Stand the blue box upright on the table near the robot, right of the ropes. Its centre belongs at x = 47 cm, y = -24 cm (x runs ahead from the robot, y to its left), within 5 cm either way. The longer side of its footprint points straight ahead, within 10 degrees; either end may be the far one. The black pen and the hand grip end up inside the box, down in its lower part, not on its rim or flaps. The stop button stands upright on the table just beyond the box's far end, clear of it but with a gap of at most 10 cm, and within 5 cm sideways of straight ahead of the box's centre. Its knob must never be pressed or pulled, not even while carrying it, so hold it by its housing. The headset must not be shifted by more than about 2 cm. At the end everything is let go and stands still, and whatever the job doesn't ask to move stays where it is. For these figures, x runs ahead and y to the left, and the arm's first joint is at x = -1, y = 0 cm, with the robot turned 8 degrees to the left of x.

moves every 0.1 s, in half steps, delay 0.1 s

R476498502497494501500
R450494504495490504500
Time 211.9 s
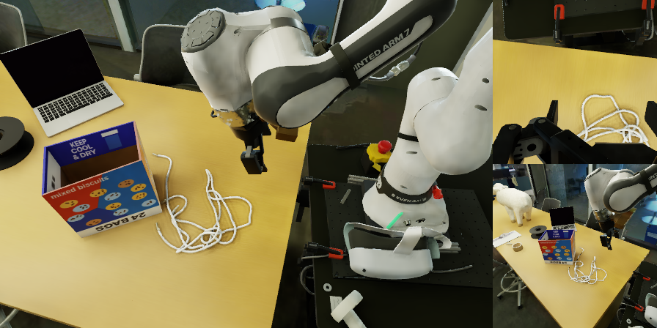C551 R511634367530594518487523404088e601526366

R401488508492480507494
R361482513489472507494
R330478521486466508490
R312480524486462508495
R303482527486462508492
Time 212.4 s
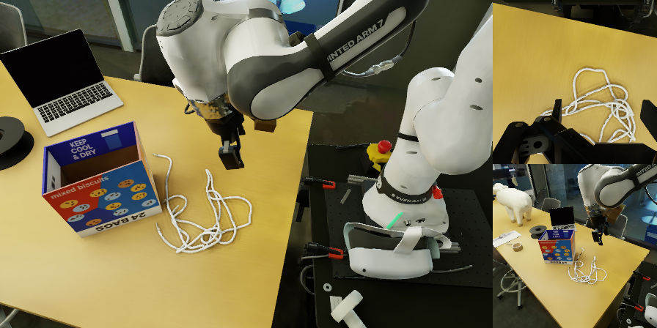C551 R488630368519597515503515401077e589527368

R302484526486460508500
R300484525486460508491
R300482525486460508500
R300480525485460510492
R298480524485460510500
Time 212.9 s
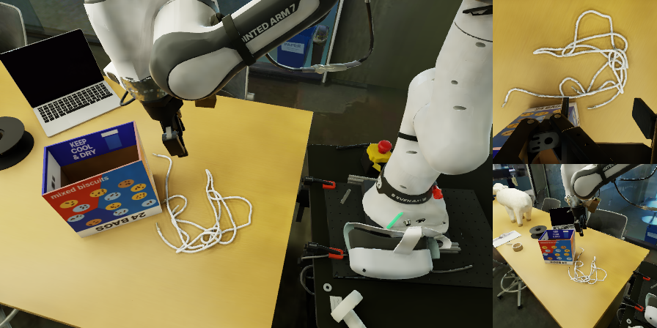C551 R456626371509599509525507404066e567533372

R305482523485462510493
R316482520486464508500
R342486516487468507494
R362486512486472504500
R392486508488478500500
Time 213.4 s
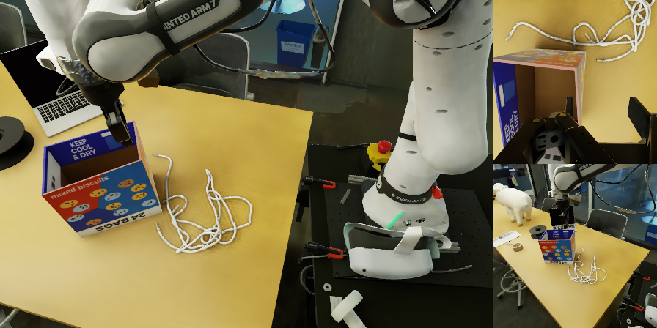C551 R430624374501600504542504409058e550543375

R413486504490482501500
R441488499491488500500
R463490497494492499500
R479490497494494499500
R488490498494496499500
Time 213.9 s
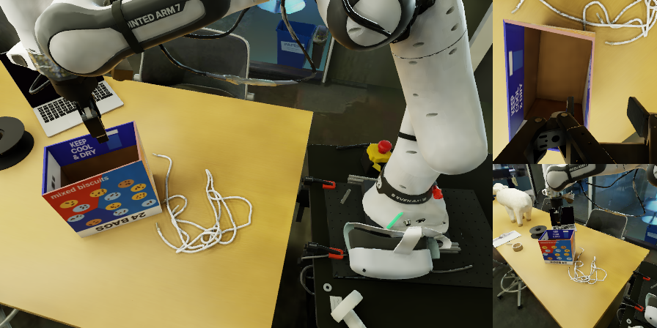C551 R420624374499600502547502412058e541551376

R492490498495496497500
R494490499495496497500
R491492500
R493496501
R496500500
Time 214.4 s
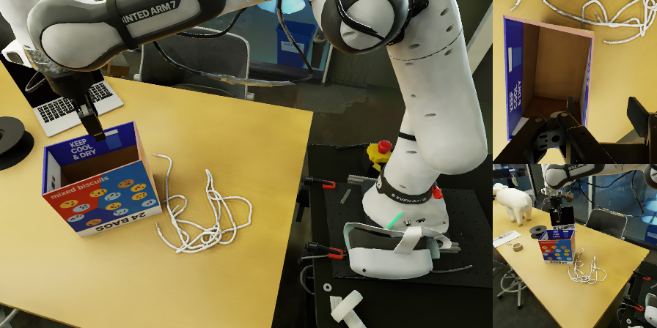C551 R419623374501600500549500413058e539553376

hold
hold
hold
hold
hold
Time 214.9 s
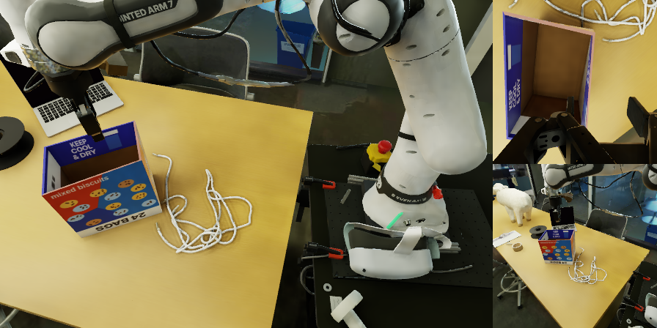C551 R418623374501600499549499413058e537555376

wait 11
R491522492
R478548485
R457594471502502501500
R435634461502504501500
R428654464502506504500
R430658474504506505500
R443644491506506506500
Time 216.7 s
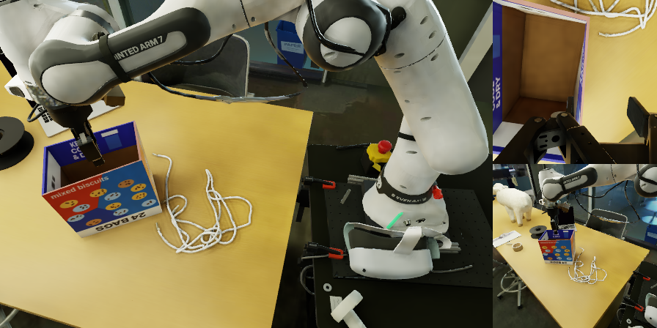C551 R413646367503600498549497413058e532562375

R453626501506506506500
R464596507506504506500
R469574510506504506500
R473544508505504507500
R475524507505504507500
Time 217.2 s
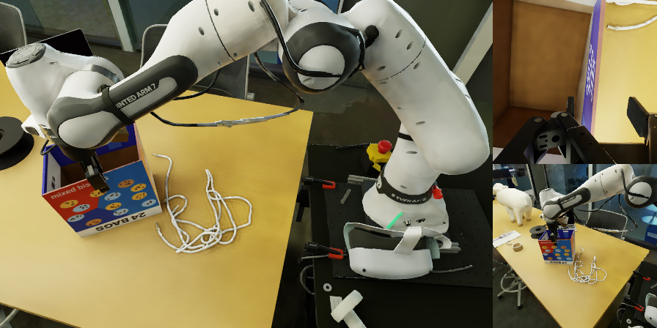C551 R411662366503600497549496413058e527570375

R478512506506504506500
R480508507506504506500
R480508507506504506500
R480508507506504506500
R484508505505502503500
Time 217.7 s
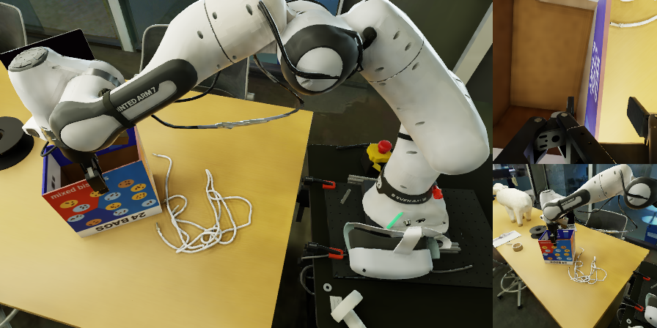C551 R410662367501600498548498412058e527571375

R487508502
R490508501
R493504501
R496502502
hold
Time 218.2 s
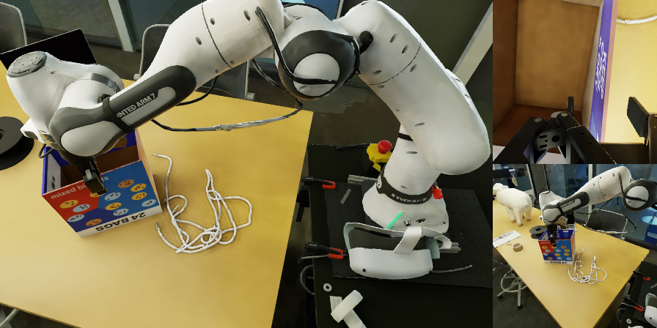C551 R408663367500600500547500412058e526572374

hold
hold
R503498499
R505498498
R505498498
R505500498
R505500498
R505500498
R505500498
R505500498
R505500498
R504498500
R503498499
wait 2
R503498499500500500460
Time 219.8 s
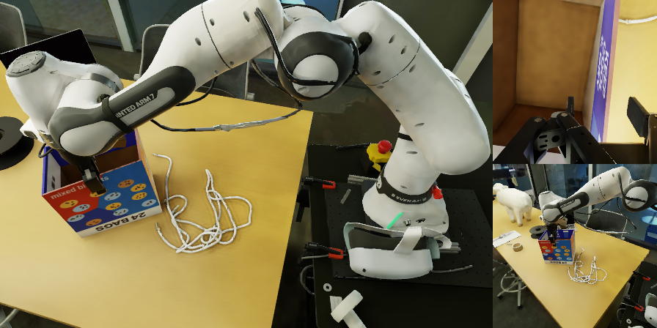C551 R408663367501600500547500412058e526573374

R501498498500500500460
R501498498500500500460
R501498498500500500460
R502498501500500500467
R502498501500500500477
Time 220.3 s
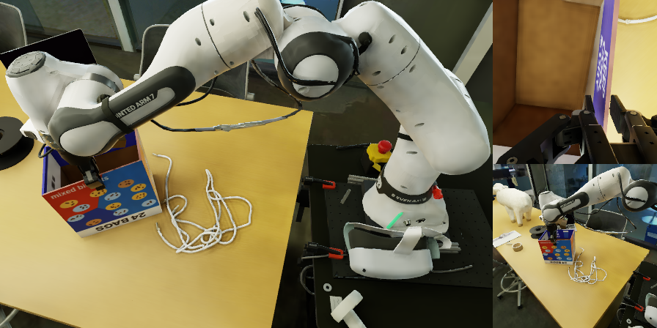C551 R408663367501600500547500412010e526573374

R502498501500500500487
R502498501499500502495
R502498501499500502495
R502498501499500502494
hold
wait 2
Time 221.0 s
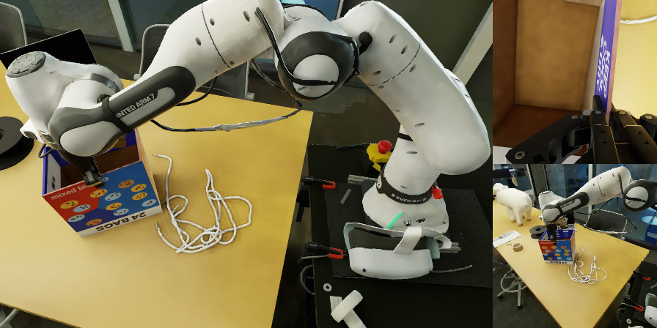C551 R408663367501600500548500412006e526572374

hold
hold
hold
R497500498
hold
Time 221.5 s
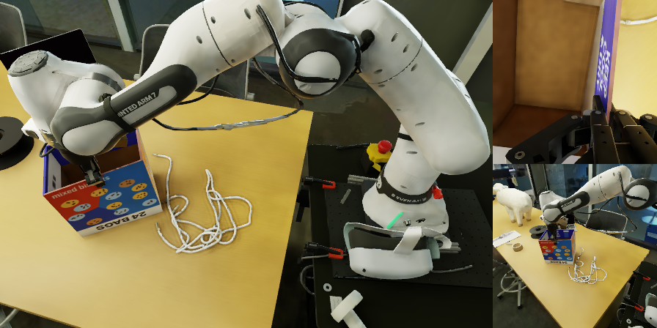C551 R409663367500600500547500412006e527571375

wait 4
R498474499
R498446499
R517404514500504500495
R536370530499508497495
R581394564500518496495
R620432593498524495495
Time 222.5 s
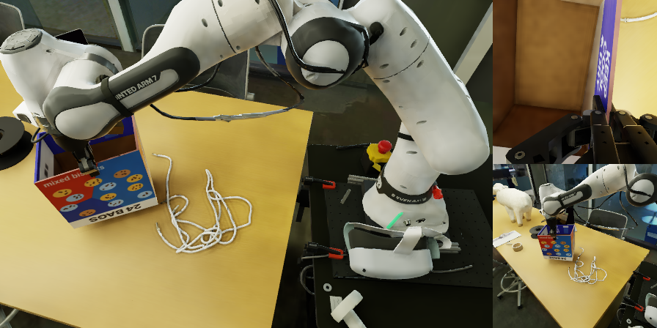C551 R409648371497600500545501411006e531564376

R652474614499530493495
R666500621500534496495
R670510622500536496495
R672508618501536498495
R670502614501536498495
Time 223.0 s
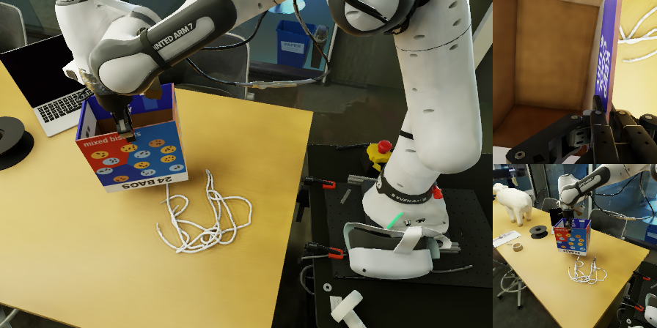C551 R436646397501600499527499404006e550545382

R664498611502536501495
R661496610502536501495
R656494609501536503495
R648494604501536503495
R636494600501534503495
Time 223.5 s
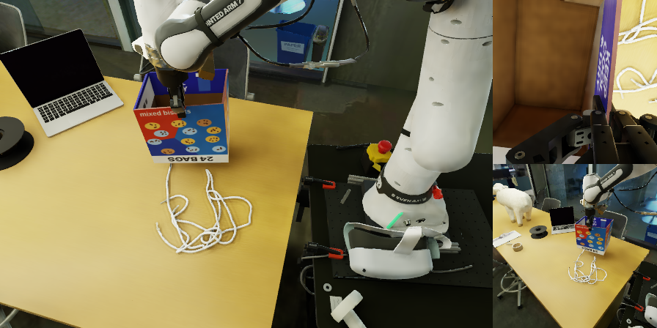C551 R465648420502600500506500400006e567534384

R620494589500530504495
R604494580500526504495
R587494565498520503495
R573496558498516503495
R557508549498512503495
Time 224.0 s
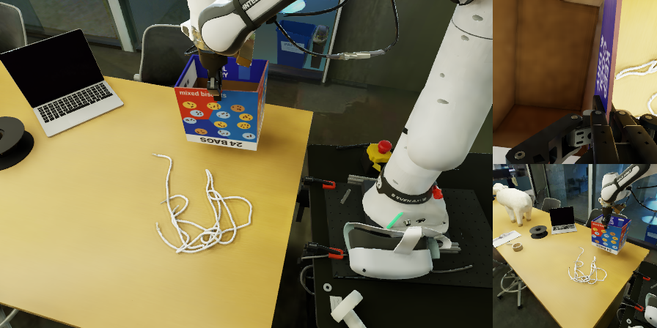C551 R484649435501600500490500401006e576530383

R547518543500510504495
R534536533501508503495
R524550527499506502495
R512556519
R501560514
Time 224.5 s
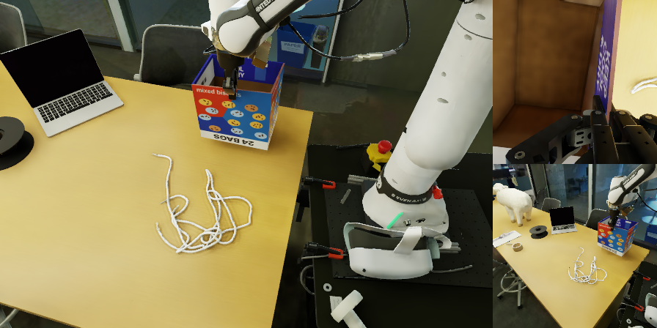C551 R491656439501600500485500401006e577530384

R492552514
R489544515
R488526514
R487514515
R489504515
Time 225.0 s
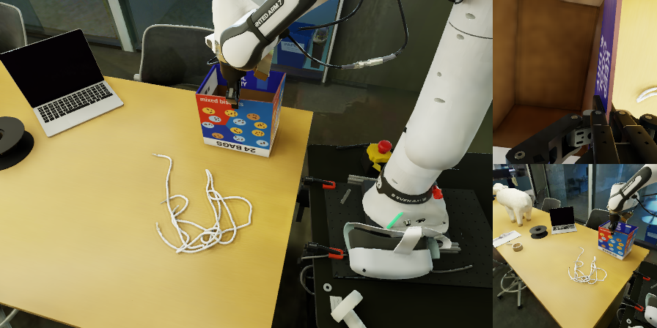C551 R492663439501600500485500401006e575531386

R489500515
R489500515
R489500515
R489500515
R490502510
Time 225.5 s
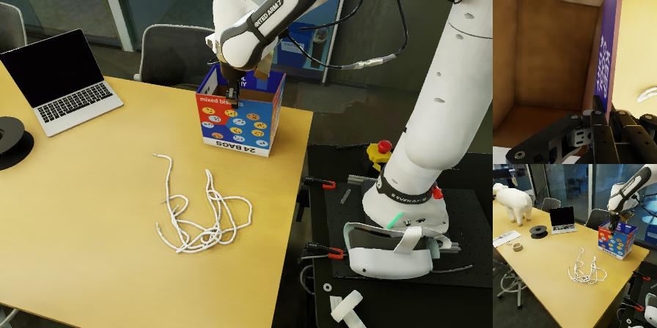C551 R492662440500600500485500401006e575532387

R489502507
R491502504
R493502501
hold
hold
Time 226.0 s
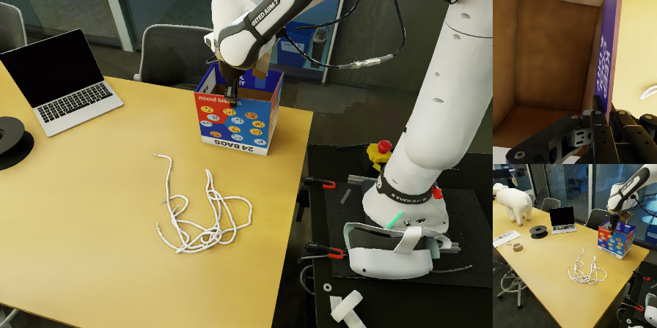C551 R490663442500600500485500401006e573532387

R502498497
R502498497
R502498497
R504498498
R504498498
R504498498
R504498498
R504498498
R504498498
R504498498
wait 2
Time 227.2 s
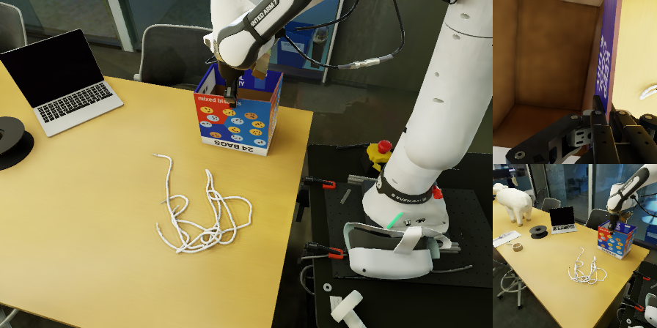C551 R490663441500600500485500401006e573532387

hold
hold
R500498500502500501537
R500498500502500501537
R502498501502500501534
R503500499500500500524
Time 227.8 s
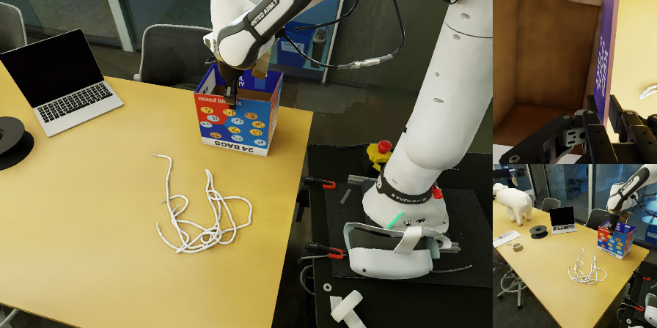C551 R490662441500600500485500401033e573532387

R503502499500500500514
R503504499
R503504499
R503504499
R503504499
R503504499
R503504499
hold
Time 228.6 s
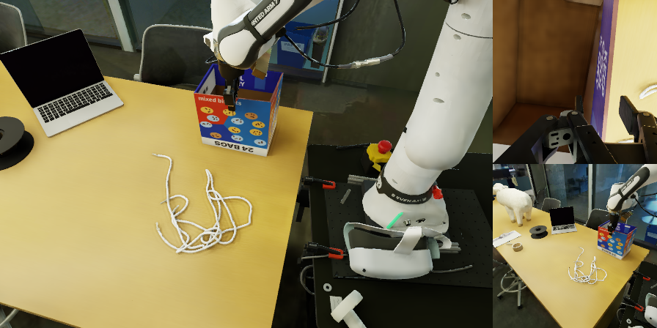C551 R490663441500600500485500401043e574532387

hold
R499472502
R499444502
R520398502500510500500
R540360502499518497500
R590370503498540496500
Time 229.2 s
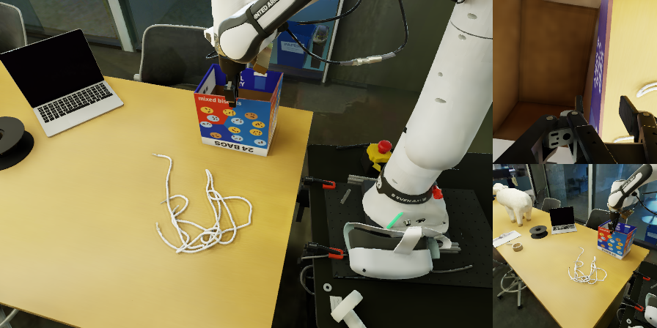C551 R493651441501600499480499402043e582530383

R634396502497558494500
R671434503496572491500
R693464501497578489500
R698482495495580488500
R698490491495580488500
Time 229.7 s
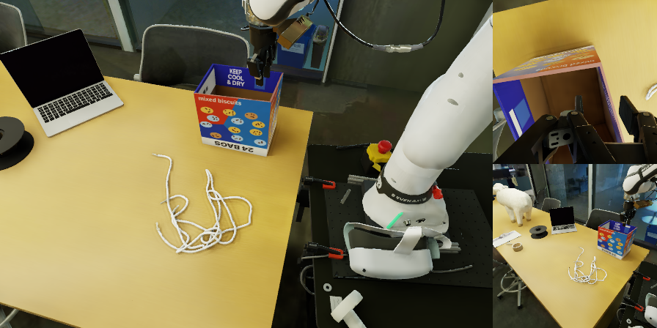C551 R523640443505600492439496421043e600527373

R695500484493580489500
R693508480490580490500
R689522474487580490514
R685532469486580492514
R681544465483578493520
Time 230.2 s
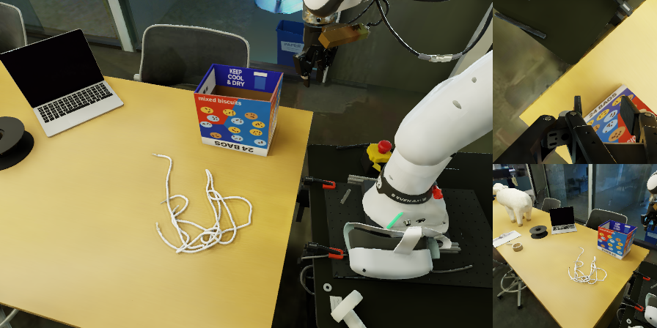C551 R555644440503598480410494456055e612527363

R677550463482576492510
R674554461479576493517
R671556461479576493509
R665556465479574493516
R659554466479570493507
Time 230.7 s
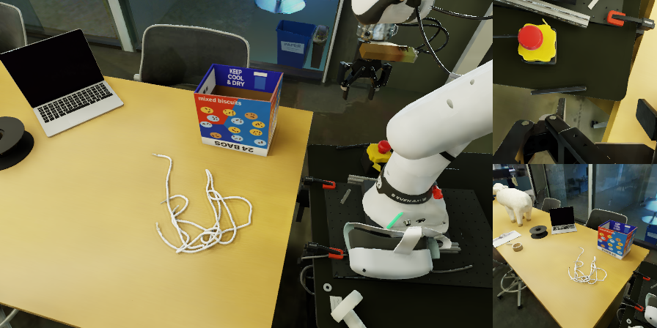C551 R590656432490594466401493509079e616529356

R641548474480562491511
R626544480481554489500
R598536489484540488506
R581528495486532488500
R556518506493520489500
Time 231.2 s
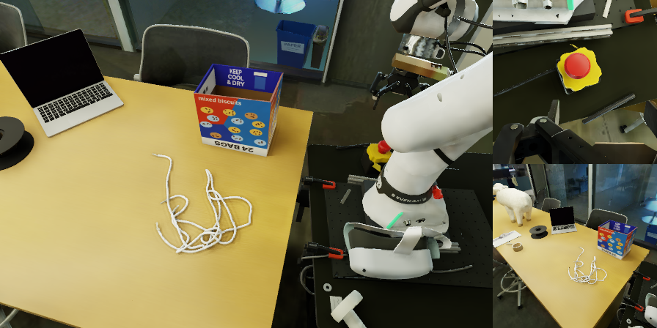C551 R607662427480590461407495537089e615529357

R540510514494512490500
R531506515497506489500
R525502517499504490500
R525502517500504491500
R522500517500502491500
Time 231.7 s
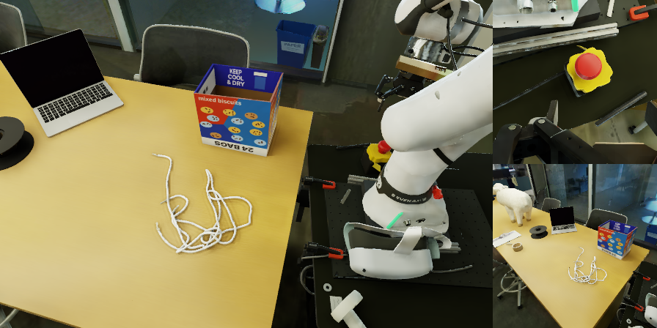C551 R609663427480589460409497541089e614528360

R522502515499502493500
R516502509
R510502503
R504502500
hold
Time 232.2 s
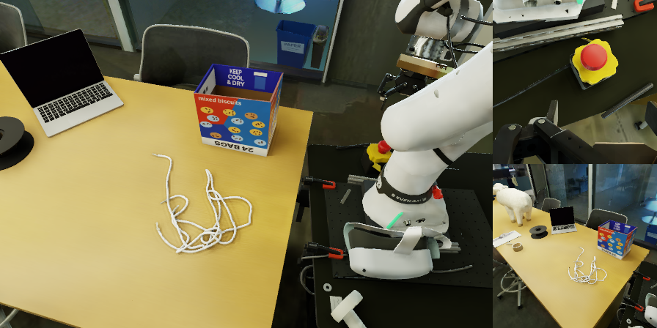C551 R612663428482590460409500541089e614528362

hold
hold
hold
hold
hold
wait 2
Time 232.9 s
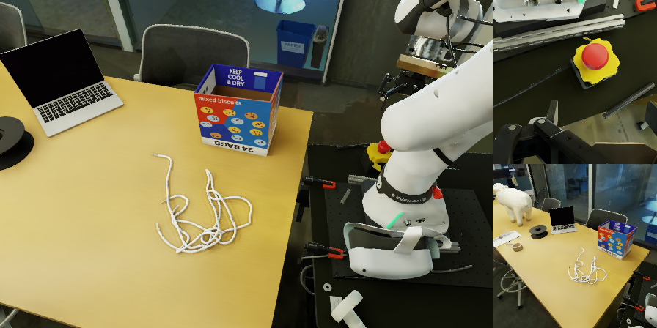C551 R612663429482590460409500541089e613528362

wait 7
R490502497500488500500
R483506493499478502500
R474512490497464501500
R467518488496454502500
R466522487496450502500
R467526486495448502500
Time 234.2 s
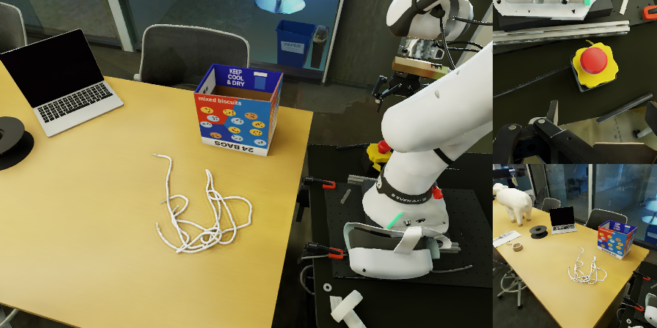C551 R607664427491590457402501522089e613527364

R470540483495448502500
R473552478495448502500
R483568470495460502500
R492582461495472502500
R501588457495484502500
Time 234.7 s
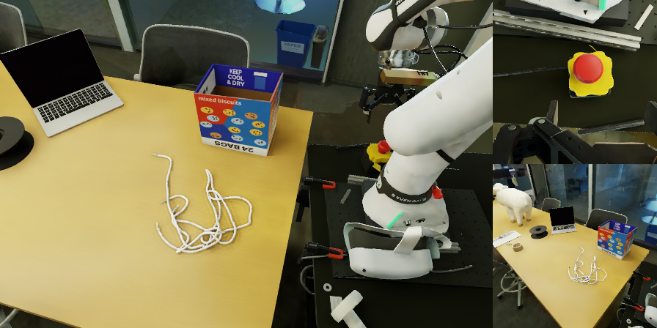C551 R602672423500589455400500500089e611527370

R508592454495488502500
R509586457495492502500
R509582459495494502500
R506566469495496502500
R505554475
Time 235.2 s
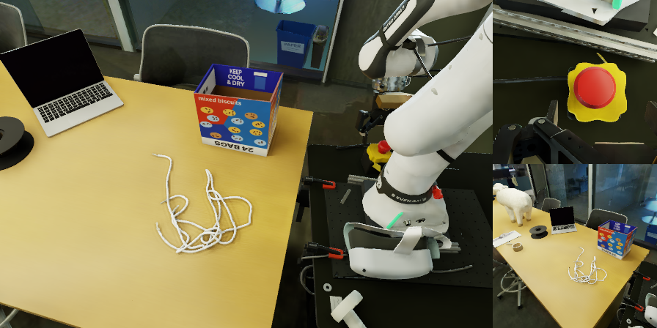C551 R603685416502589455400501496089e606527380

R503536486
R505524491
R505516496
R501512498
R501510498
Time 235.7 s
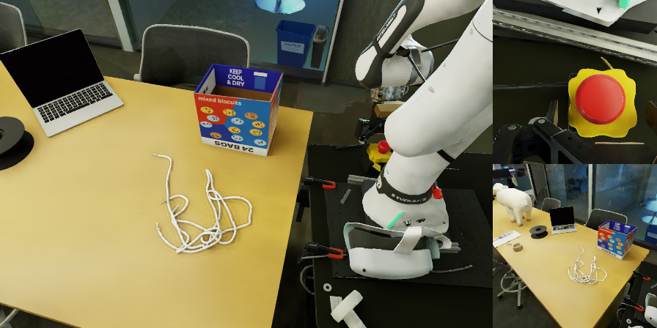C551 R603689414503589454400501496089e603528386

R501508498
R503508499
R503506499
R503504502
R502500504
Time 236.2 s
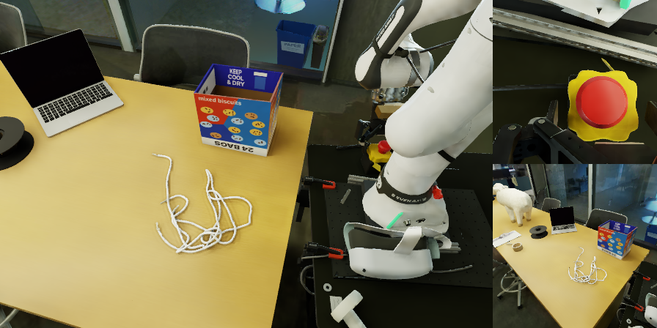C551 R603690413502588453400500495089e603528387

R502498505
R500498504
hold
hold
hold
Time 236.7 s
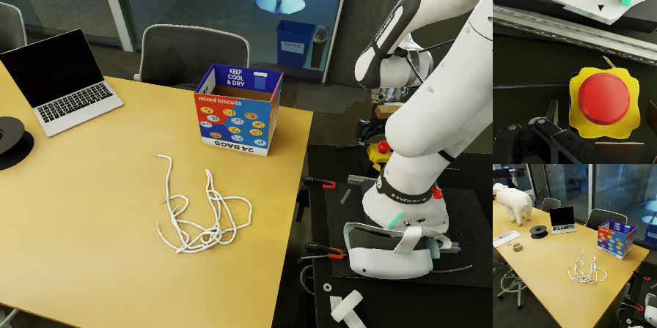C551 R603690414502588453400500495089e602528388

hold
R498498499500500500460
R498498499500500500460
R498498499500500500460
R498498499500500500460
R498498499500500500460
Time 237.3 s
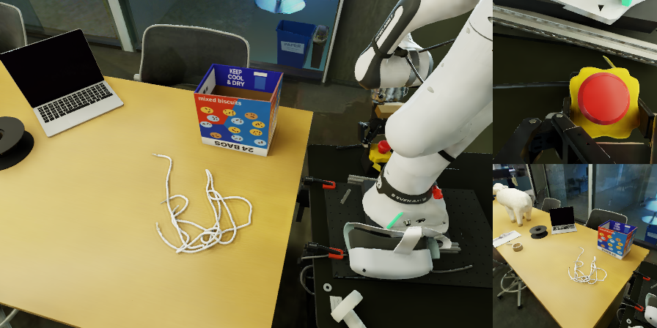C551 R603690414502588453400500495065e602528388

R499498497500500500460
R499498497500500500460
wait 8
R499472502
R500444504
R487394515502494501490
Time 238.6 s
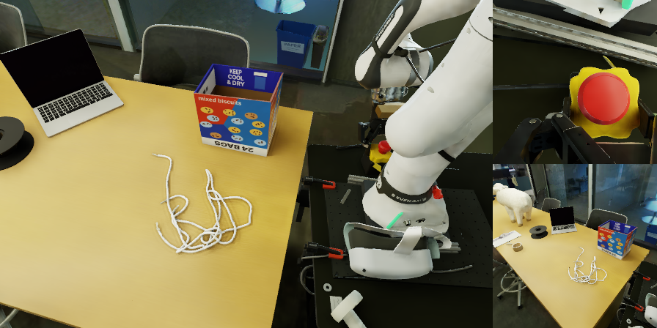C551 R603689413503587451400500494065e605528383

R473352528504488500490
R440334542508472502490
R413332547511456501490
R390344548509440500490
R373358545508432498490
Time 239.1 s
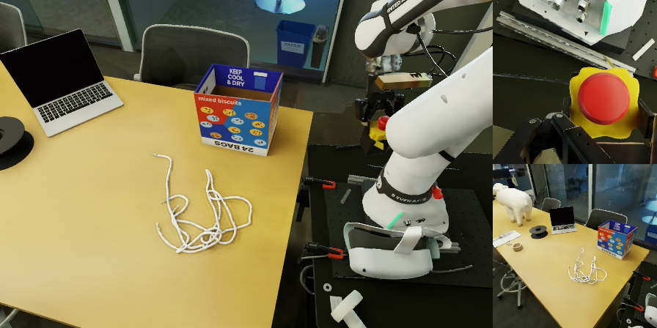C551 R593662418512588454404499472065e614528363

R361370547503426499490
R352378550500422500490
R347390556497418501490
R339400561496416500490
R331420567492414498490
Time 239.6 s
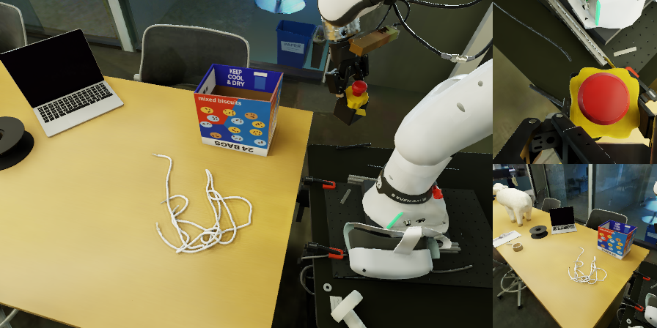C551 R565637427534590473433502426065e613528363

R322436574490414497490
R316456582491412495490
R314472590493412492490
R312488596494412490490
R310500597494412490490
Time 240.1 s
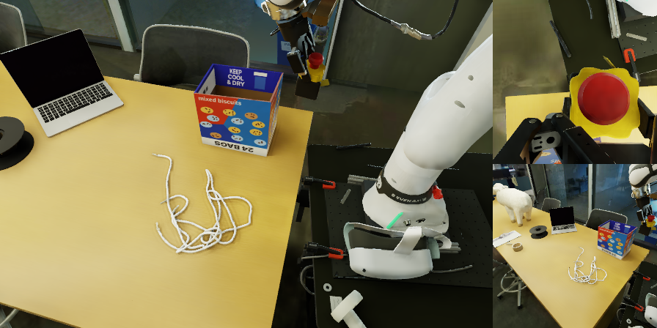C551 R535628438543590494482502402065e596527375

R305506597496412491490
R301512596497410494490
R294514595498410495490
R291516593498410496490
R287516588498410496490
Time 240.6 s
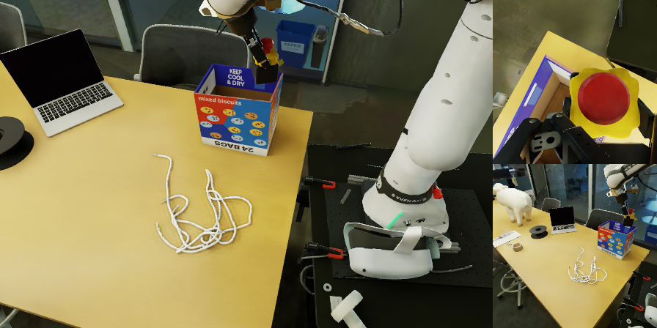C551 R507627451544588515531501405065e577531384

R284518585499410497490
R281520578498410499490
R280522573498408499490
R285524567498410499490
R290524563498414499490
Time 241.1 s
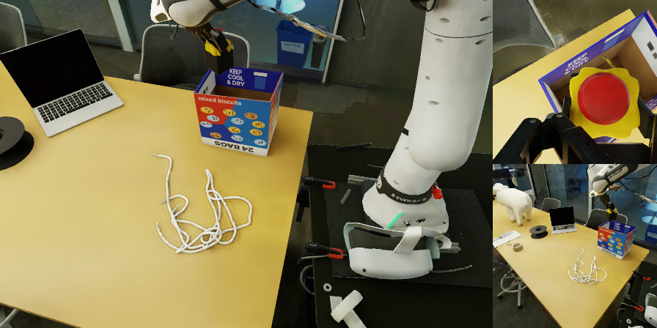C551 R473627463530588536576500435065e560539390

R311524554500424500490
R328524548500432500490
R361522539500446500490
R384522531500458500490
R414520522499472502490
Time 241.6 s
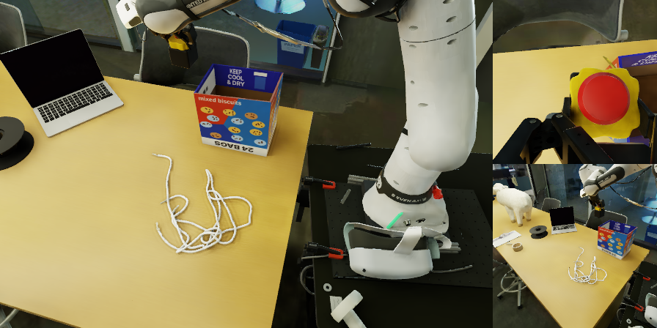C551 R449628470516588545595499468065e549548394

R436520516499480502490
R449520513501486503490
R457518510501490503490
R459518507500490504490
R460520505498490503490
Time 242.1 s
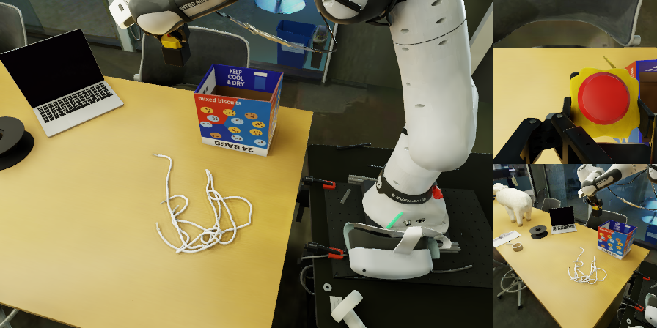C551 R446628471514588545596499472065e546551396

R468518505498492503490
R476514505
R486508504
R495500502
hold
